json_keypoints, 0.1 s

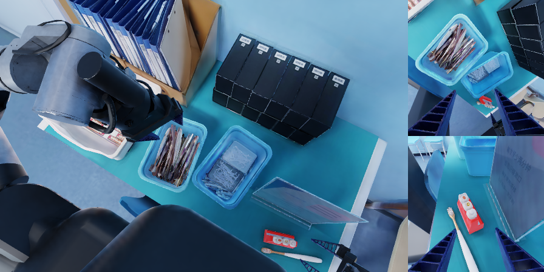R 224 -309 77, 10 87 -49, 99 -11 1, 65. L 281 174 317, 24 -19 -95, 80 -52 31, 65. Camera 150 0 867, 27 16 -95, 50 -87 0
{"right": {"points": [211.7, -413.2, 135.2, 181.9, -304.2, 76.4, 266.6, -313.8, 77.5]}, "left": {"points": [251.5, 196.6, 431.1, 314.6, 151.5, 330.0, 246.6, 195.7, 303.8]}}

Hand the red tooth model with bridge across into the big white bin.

{"right": {"points": [212.8, -412.4, 132.3, 181.6, -303.9, 73.7, 265.5, -312.0, 74.6]}, "left": {"points": [251.7, 192.0, 433.5, 313.7, 147.8, 331.7, 245.0, 189.5, 306.5]}}
